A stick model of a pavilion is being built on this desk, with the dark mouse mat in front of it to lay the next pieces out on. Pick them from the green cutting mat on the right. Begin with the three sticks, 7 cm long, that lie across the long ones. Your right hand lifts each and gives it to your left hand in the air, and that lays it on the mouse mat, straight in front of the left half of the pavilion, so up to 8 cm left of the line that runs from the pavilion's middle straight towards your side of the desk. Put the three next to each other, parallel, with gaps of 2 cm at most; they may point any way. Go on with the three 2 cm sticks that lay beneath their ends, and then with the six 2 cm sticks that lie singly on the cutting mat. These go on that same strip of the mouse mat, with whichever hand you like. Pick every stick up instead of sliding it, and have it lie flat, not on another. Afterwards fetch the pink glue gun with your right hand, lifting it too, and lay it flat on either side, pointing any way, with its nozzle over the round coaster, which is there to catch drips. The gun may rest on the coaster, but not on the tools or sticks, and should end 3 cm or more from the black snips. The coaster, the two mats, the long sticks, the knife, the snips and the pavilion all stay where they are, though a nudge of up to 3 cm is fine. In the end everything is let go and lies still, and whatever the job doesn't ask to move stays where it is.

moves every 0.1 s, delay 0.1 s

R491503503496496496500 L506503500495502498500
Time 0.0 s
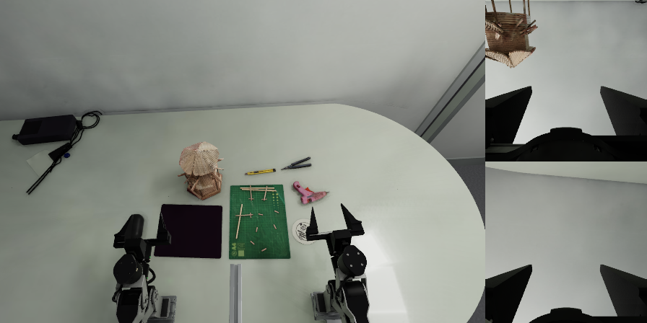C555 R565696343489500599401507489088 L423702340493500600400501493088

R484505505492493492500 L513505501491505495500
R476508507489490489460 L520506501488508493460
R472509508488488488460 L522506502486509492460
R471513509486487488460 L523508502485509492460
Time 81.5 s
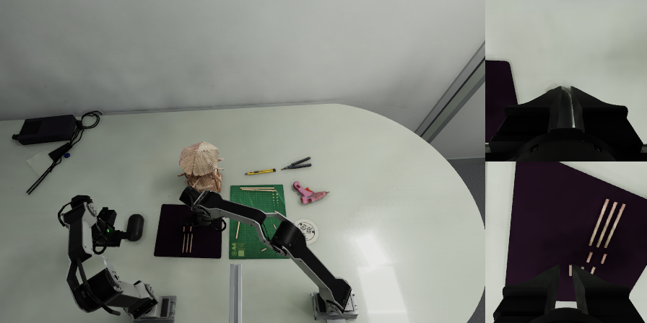C555 R458744347471595509407474472015 L391733324500600501400500498012

R538490514502483496500
R539491514502484496500
R539492514501484496500
R539493515501484496500
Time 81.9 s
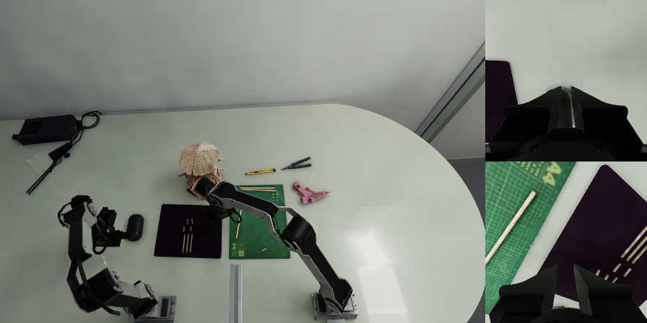C555 R474743351477597503418483445020 L391733324500600501400500498012

R539494515501484495500
R539495514501484495500
R539497514501484496500
R540498515502484495500
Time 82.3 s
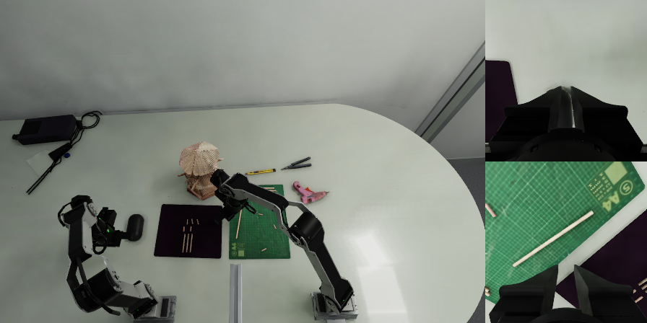C555 R486742354484599498433488427020 L391733324500600501400500498012

R540499515502484495500
R526498510501491497500
R523499509501493498500
R523500509502490498500
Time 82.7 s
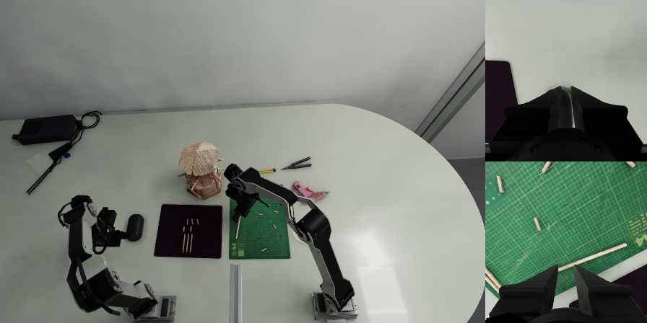C555 R500743358491600496452492413020 L391733324500600501400500498012

R523500509502491497500
R517499509502495498500
R511501508502496499500
R510502507502495499500
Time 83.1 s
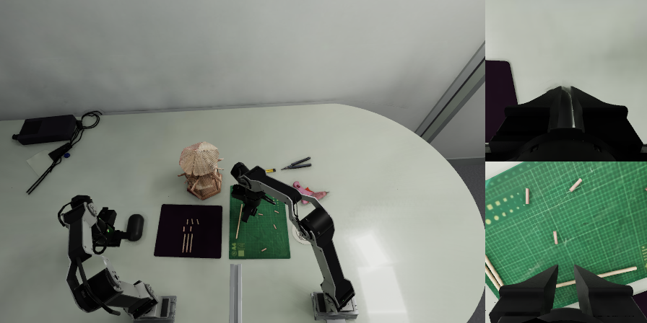C555 R506745360495600496463495407020 L391733324500600501400500498012

R510503506501495499500
R508503506501496499500
R507503507502497499500
R507504506502497499500
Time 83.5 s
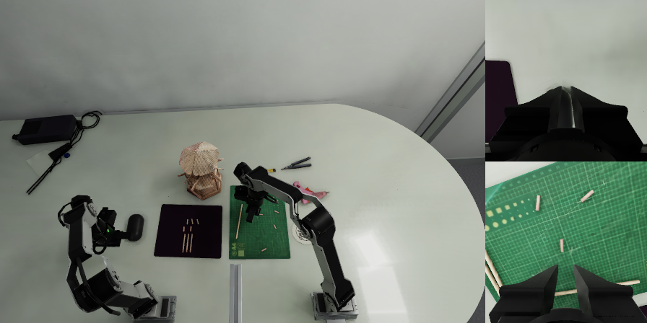C555 R509746361498600496470495405020 L391733324500600501400500498012

R508503506502497500500
R507502506501497500500
R504500506
R502499505
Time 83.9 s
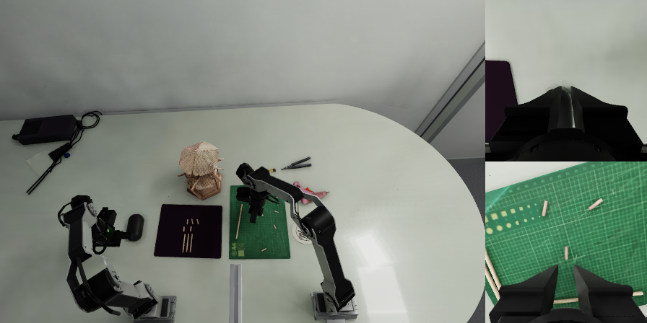C555 R511748361499600496475496403020 L391733324500600501400500498012

R501498505
R501497505
R501497505
R500498505
R500498503
R500498502
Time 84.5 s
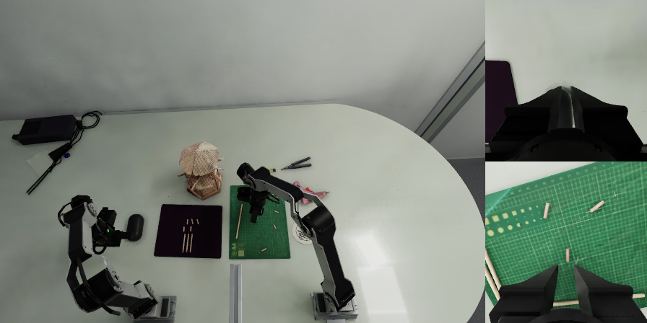C555 R512748361499600496475496403020 L391733324500600501400500498012

R500499502
R500499502
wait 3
R504503496
R509506491
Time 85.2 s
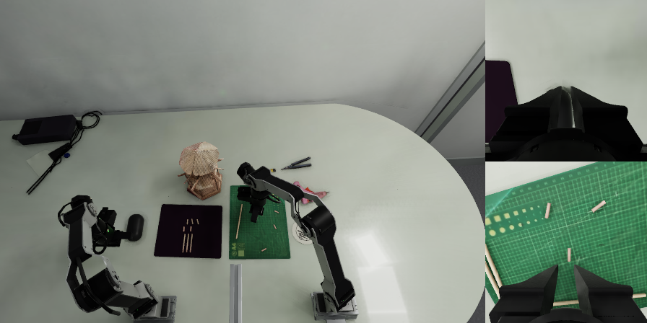C555 R512748362499600497475497403020 L391733324500600501400500498012

R509510491
R505512494
R502510497
R502510497
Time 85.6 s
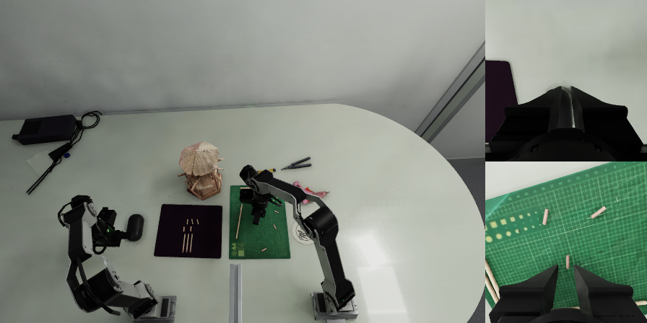C555 R514750361498600498475498403020 L391733324500600501400500498012

R502508497499501499480
R501505497499501499480
R501503497499500499492
R501503497
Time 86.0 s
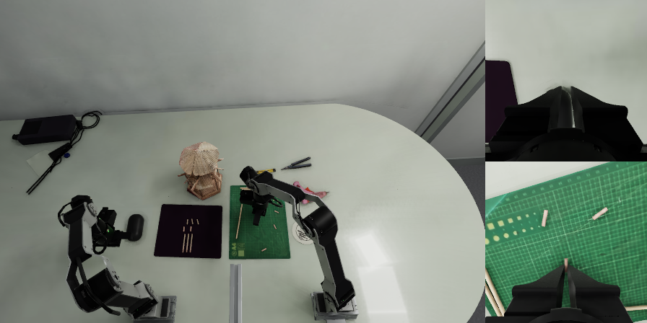C555 R514752361498600498475498403003 L391733324500600501400500498012

R501503497
R501503497
R501496498
R500489498
R493482498500504501499
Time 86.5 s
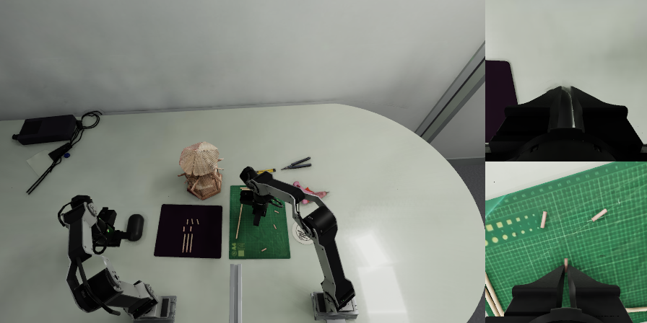C555 R515752360499600497475497403003 L391733324500600501400500498012

R484477499501508503499
R473479497501512504499
R466483493500515505498
R461488492500515505498
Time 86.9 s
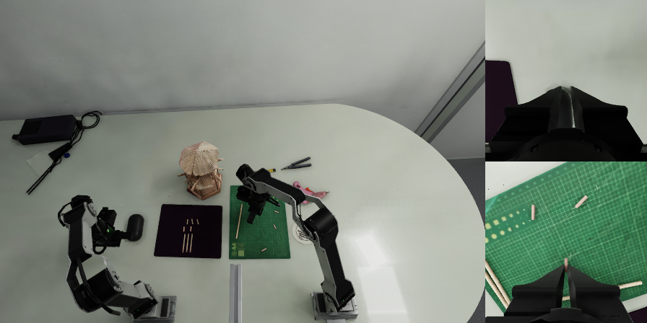C555 R509746359496600497459496409003 L391733324500600501400500498012

R461490491500515505498
R461494490500515505498
R461495490500515505498
R460497490500515505498
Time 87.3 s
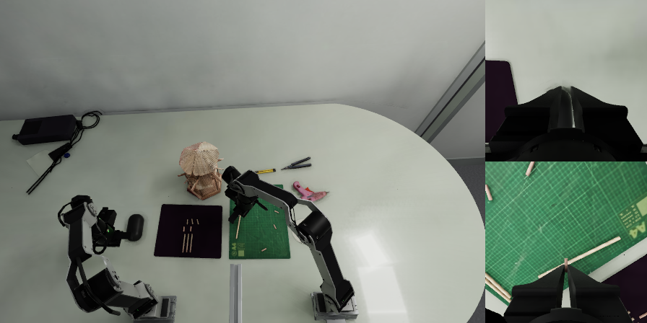C555 R496742356490599499438493422003 L391733324500600501400500498012

R460497490500515506498
R459498490500514506498
R460498491500515505498
R459499491500515505498
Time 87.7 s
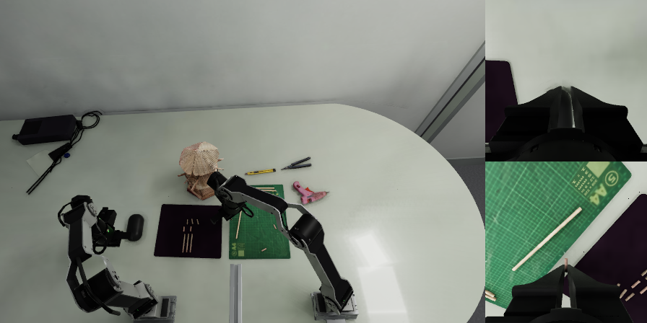C555 R483741353484599502421488439003 L391733324500600501400500498012

R460500491500515505498
R460502490500515505498
R460503490500515505498
R461505490500515505498
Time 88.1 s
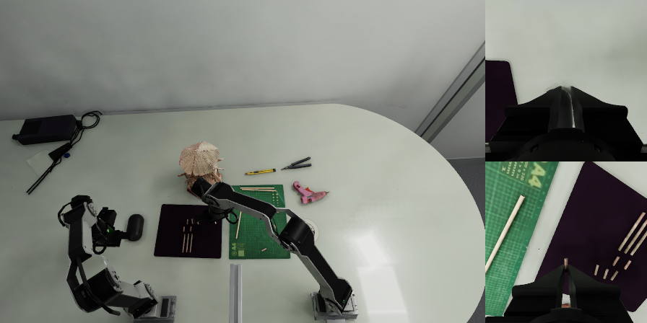C555 R469741350478597506410483461003 L391733324500600501400500498012

R463507491500514504498
R475505493500508503498
R480508494500506503498
R482510496500509503498
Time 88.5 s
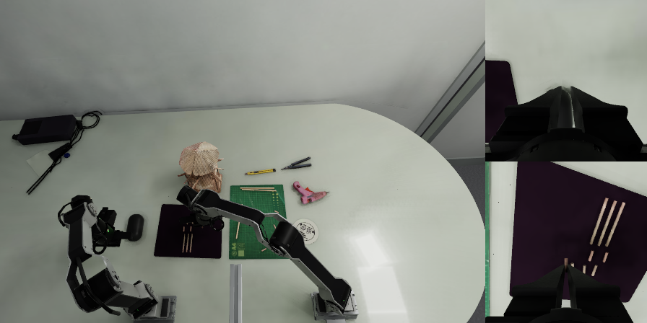C555 R459743347476596510405478476003 L391733324500600501400500498012

R483511497501508502498
R485509495500506502498
R490509496500503501498
R494508498
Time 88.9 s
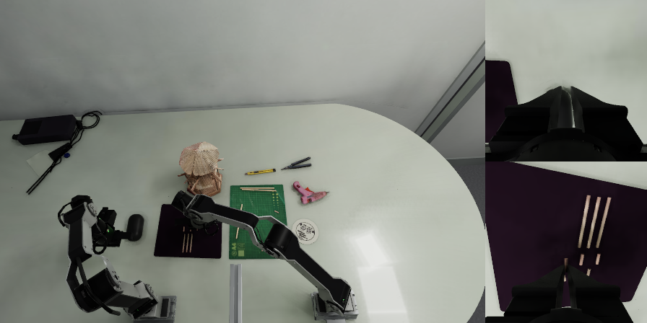C555 R454747346474596512404476487003 L391733324500600501400500498012

R496508499
R497507499
R497508499
R497508499
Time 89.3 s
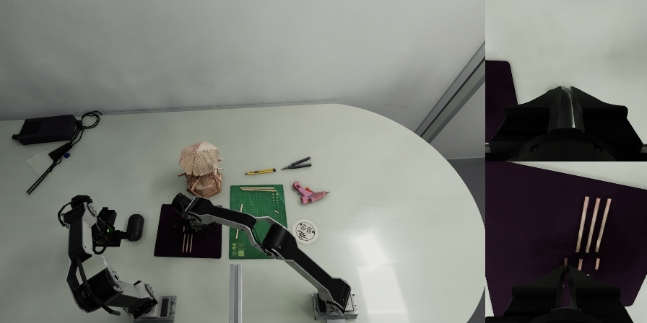C555 R452750346474596513404475488003 L391733324500600501400500498012

R498505499
R499502499
hold
hold
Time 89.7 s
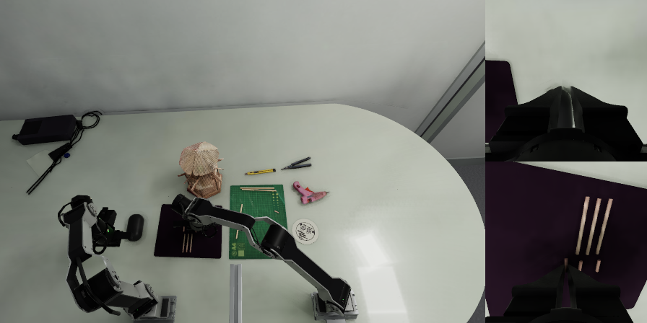C555 R452751346474596513404475487003 L391733324500600501400500498012

hold
hold
R499501499500501501514
R499501499500501501510
R500500499500500500507
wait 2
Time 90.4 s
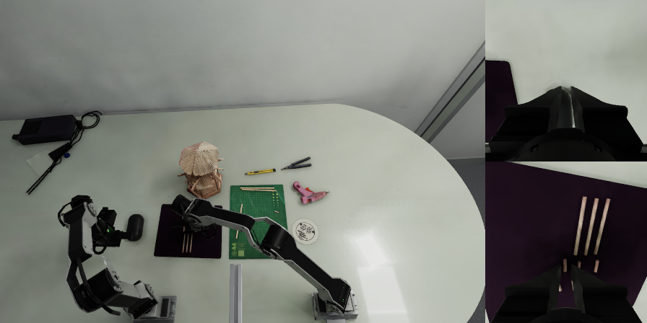C555 R451752346473595514404474488012 L391733324500600501400500498012

hold
R501495500
R501491500
R508484498499502500500
R513476497500504501500
R523475495499511500500
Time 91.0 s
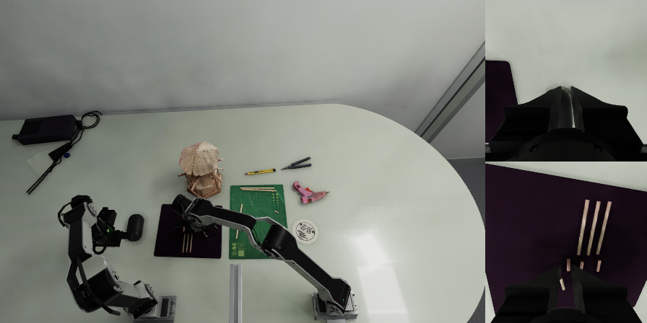C555 R453750345474596513404476489012 L391733324500600501400500498012

R531480493497517499500
R536487492496518498508
R538490493496518498508
R539492494497519499505
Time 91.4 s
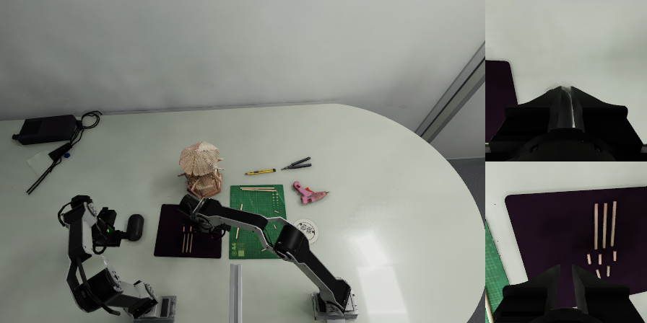C555 R465744341479597513403478512017 L391733324500600501400500498012

R538492493497519499500
R538493493497518499500
R537494494497518499500
R538496494497519499500
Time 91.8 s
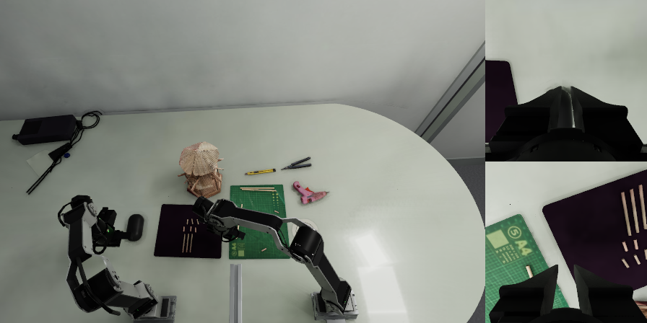C555 R479742337486598512409482537020 L391733324500600501400500498012

R537497494497519499500
R537497493497519499500
R537498493497519499500
R538499493497519499500
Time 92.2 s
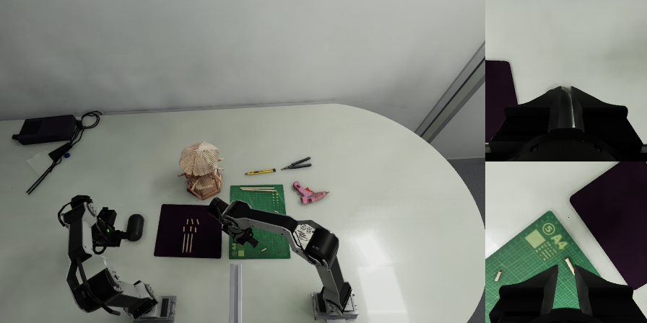C555 R493742334492599510421488560020 L391733324500600501400500498012

R537501493497519499500
R523500497498512500500
R520501497498510500500
R520502497498511500500
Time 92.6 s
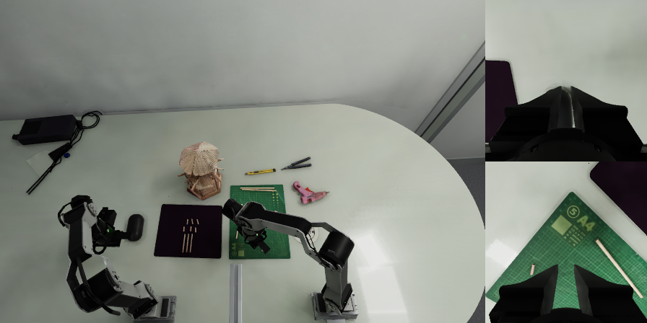C555 R505743332496600507435492575020 L391733324500600501400500498012

R522503496498511500500
R514502499499508500500
R510503500499507500500
R508505500499507501500
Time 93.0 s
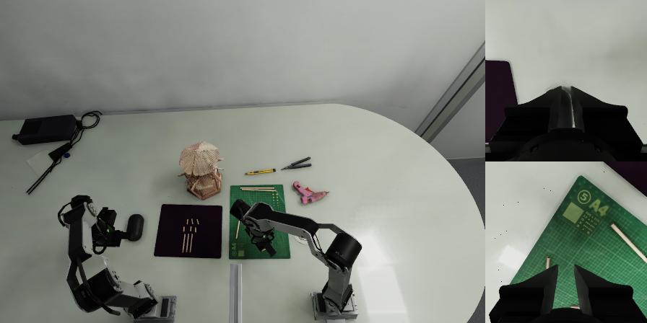C555 R512744330499600505444495583020 L391733324500600501400500498012

R508506500499507501500
R507505500500506500500
R506505500500505500500
R506505500500505501500
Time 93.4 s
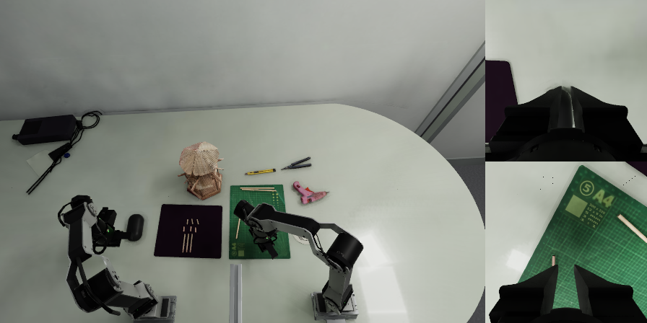C555 R515746329500600503450497587020 L391733324500600501400500498012

R506505501500505501500
R505503501499504500500
R502501502
R500500502
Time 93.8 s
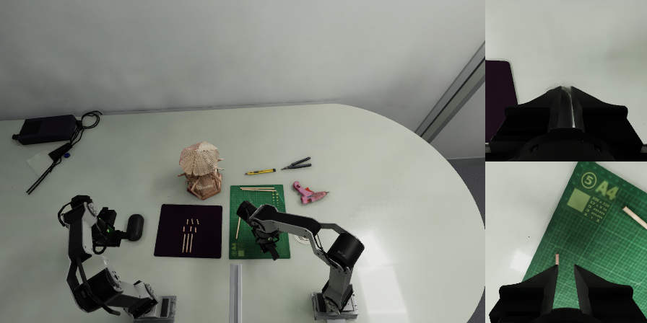C555 R517748329500600503454498589020 L391733324500600501400500498012

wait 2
R501504494
R502508488
R502511489
R499511495
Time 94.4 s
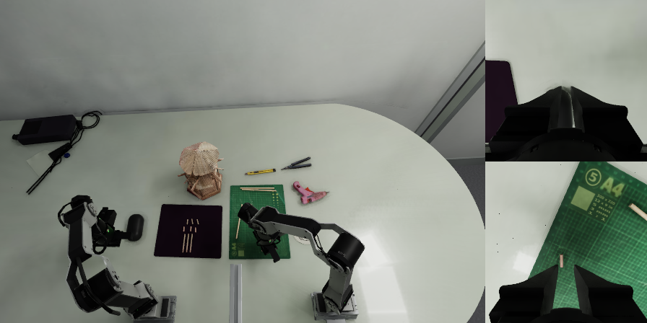C555 R518750327500600502456499590020 L391733324500600501400500498012

R498509499
R499508499
R499505499500500501480
R499502499501500501480
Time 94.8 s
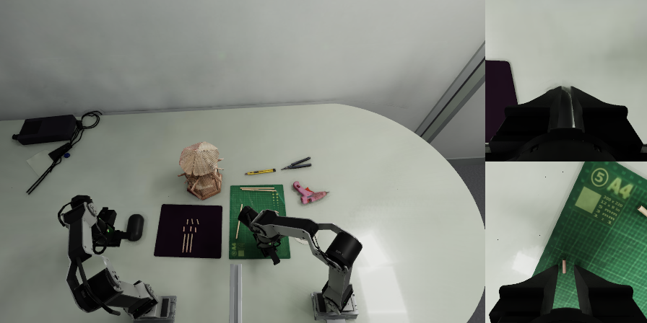C555 R518752327500600502456498590015 L391733324500600501400500498012

R500501499500500500492
hold
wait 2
R500495499
R500489499
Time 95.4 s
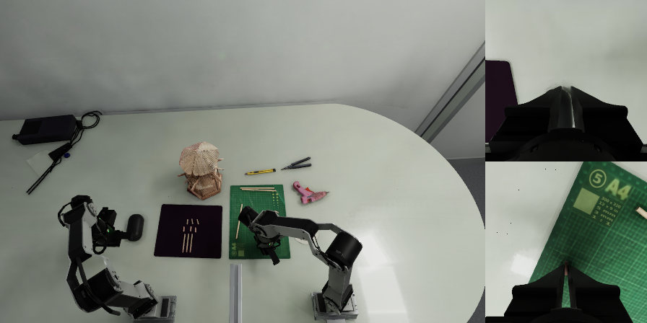C555 R517752327499600503456497590003 L391733324500600501400500498012

R492482502501496501499
R482477507503493503499
R472479510504487503499
R466483510503484503499
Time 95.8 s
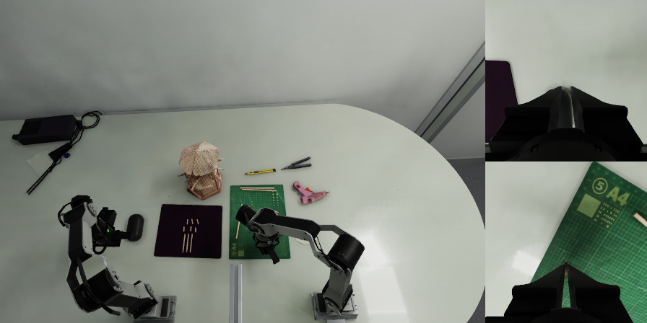C555 R515747326500600502451498587003 L391733324500600501400500498012

R462488511503483503498
R462492510503482502498
R462494509503482501498
R462495509503483501498
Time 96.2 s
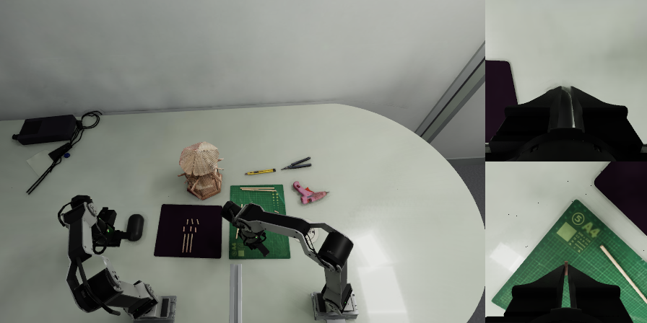C555 R502743329496600505432494573003 L391733324500600501400500498012

R461496509503483502498
R462497509503483502498
R462499509502483501498
R462499510502483501498
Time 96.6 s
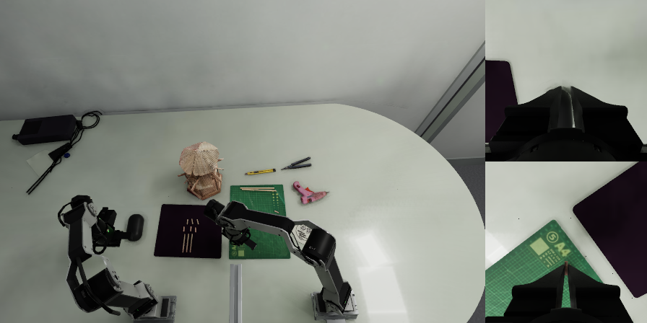C555 R489742332493600506417491556003 L391733324500600501400500498012

R462501510503483502498
R462501509503483502498
R462502509502483501498
R462503509502483501498
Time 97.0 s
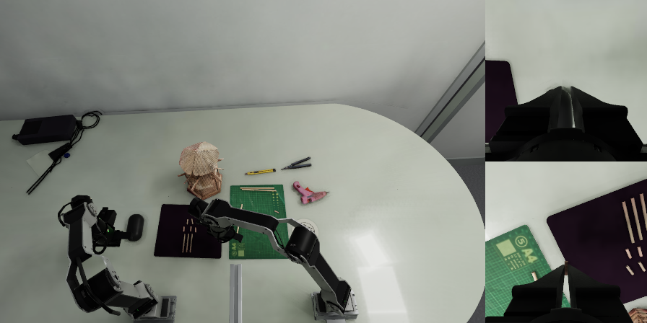C555 R475741335490599507407488535003 L391733324500600501400500498012

R462506509503483502498
R465508508503484502498
R476506505501490501498
R481508505501491501498
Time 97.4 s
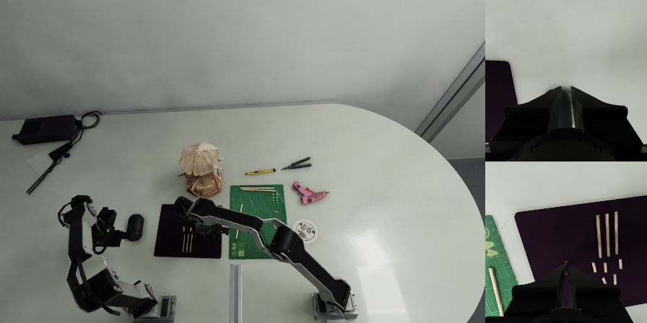C555 R464743337487599507402486515003 L391733324500600501400500498012

R483510505501490501498
R483510504501491501498
R486509503501493501498
R490508502501496501498
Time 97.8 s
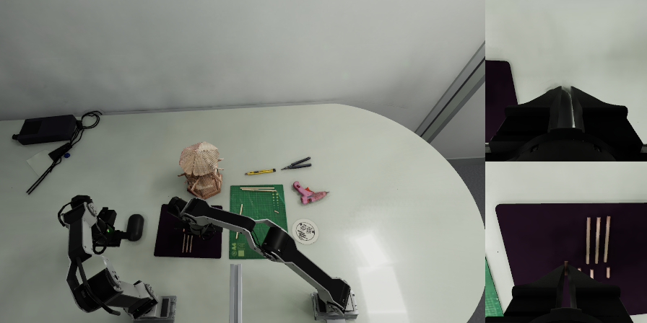C555 R458746338486599507401486504003 L391733324500600501400500498012

R494508501
R496507501
R496506501
R496506502
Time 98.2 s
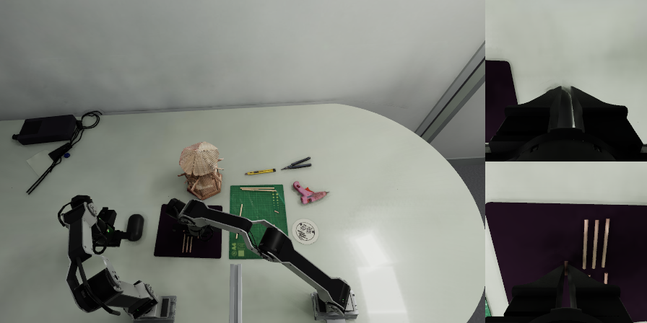C555 R455750339486599507401486501003 L391733324500600501400500498012

R497508501
R497505501
R498501501
R498499501
